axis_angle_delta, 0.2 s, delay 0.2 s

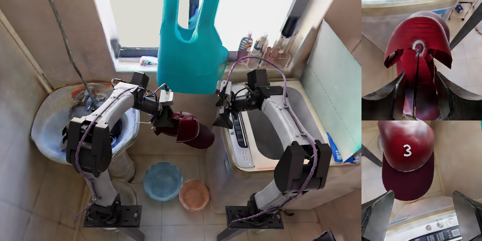R 338 -124 997, 21 82 -53, 98 -20 7, 87. L 333 51 958, -6 -89 -45, -100 7 -1, 43. Camera -160 24 1664, 57 -1 -82, 1 -100 1

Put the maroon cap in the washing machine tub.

right position: -1.1 1.6 -0.7; rotation: 0.35 0.63 0.69 6.8; gripper: 8.7
left position: 0.1 -1.8 -0.3; rotation: -0.20 0.45 -0.87 3.0; gripper: 0.0
